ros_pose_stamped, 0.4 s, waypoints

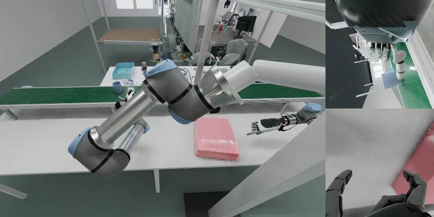R 212 -230 -86, 23 29 -93, -18 95 25, 98, tips 21 77 195, 20 188 193, 5 133 125, -17 130 124, -39 129 119. L 614 823 59, 69 72 -2, 72 -69 -1, 99, tips -29 70 199, -31 182 197, -13 128 130, 9 128 128, 31 129 121. Camera -387 545 807, 72 -5 -69, -7 -100 0
right_pose: {position: {x: 0.2120, y: -0.2298, z: -0.0860}, orientation: {x: -0.075, y: 0.980, z: 0.136, w: 0.128}}
right_gripper: {position: 0.0976}
right_thumb: {thumb_x: 0.0213, thumb_y: 0.0769, thumb_z: 0.1947}
right_index: {index_x: 0.0203, index_y: 0.1881, index_z: 0.1927}
right_middle: {middle_x: 0.0048, middle_y: 0.1329, middle_z: 0.1246}
right_ring: {ring_x: -0.0173, ring_y: 0.1300, ring_z: 0.1242}
right_little: {little_x: -0.0388, little_y: 0.1287, little_z: 0.1187}
left_pose: {position: {x: 0.6139, y: 0.8234, z: 0.0586}, orientation: {x: -0.658, y: -0.279, z: -0.642, w: 0.277}}
left_gripper: {position: 0.0988}
left_thumb: {thumb_x: -0.0286, thumb_y: 0.0699, thumb_z: 0.1992}
left_index: {index_x: -0.0309, index_y: 0.1822, index_z: 0.1974}
left_middle: {middle_x: -0.0127, middle_y: 0.1278, middle_z: 0.1301}
left_ring: {ring_x: 0.0094, ring_y: 0.1277, ring_z: 0.1281}
left_little: {little_x: 0.0305, little_y: 0.1290, little_z: 0.1209}

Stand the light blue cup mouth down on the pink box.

right_pose: {position: {x: 0.2120, y: -0.2295, z: -0.0859}, orientation: {x: -0.075, y: 0.980, z: 0.136, w: 0.128}}
right_gripper: {position: 0.0990}
right_index: {index_x: 0.0203, index_y: 0.1883, index_z: 0.1927}
left_pose: {position: {x: 0.6315, y: 0.8520, z: 0.0550}, orientation: {x: -0.642, y: -0.290, z: -0.647, w: 0.292}}
left_gripper: {position: 0.0990}
left_index: {index_x: -0.0309, index_y: 0.1824, index_z: 0.1974}
